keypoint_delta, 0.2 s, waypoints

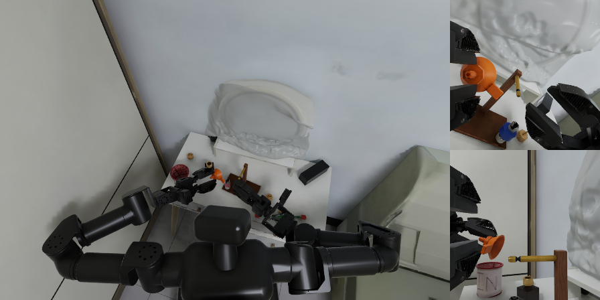R 27 969 494, -74 -7 67, -5 100 5, 37. L -71 995 548, 80 27 53, 23 68 -70, 27. Camera 1175, -1 82 57, 100 2 0

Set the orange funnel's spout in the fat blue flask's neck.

R500500500500504500500496500 L504508494503447522513482482
